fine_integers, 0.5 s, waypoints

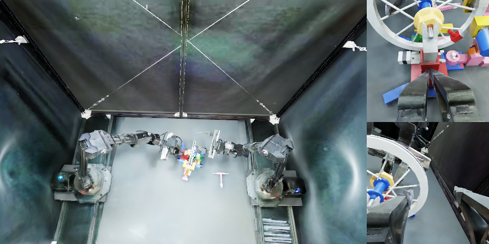R 224 -90 147, 24 97 0, 88 -21 43, 56. L 171 -10 68, -20 -83 -52, -97 24 -1, 0. Camera -202 5 1269, 43 -2 -90, 2 -100 3
22444,-8981,14680,-11843,-14506,-16910,5554,17118,-1019,6788,13609,-17523,7772,0

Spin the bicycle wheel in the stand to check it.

22566,-8921,11546,-12576,-13271,-15883,5592,17133,-1015,6782,13609,-17524,7772,0
